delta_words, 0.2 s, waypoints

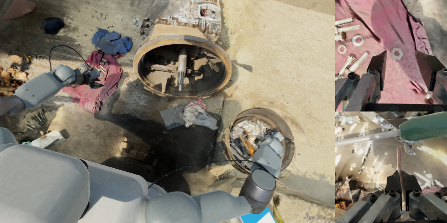R 522 1344 131, 17 97 16, 65 1 -76, 4. L -400 1299 491, 32 92 22, 57 0 -82, 38. Camera 1389, 0 97 24, 100 0 0

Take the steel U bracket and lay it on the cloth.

R right 8 up 52 near 3 tipright 1 close 4 L right 0 tipaway 0 open 1
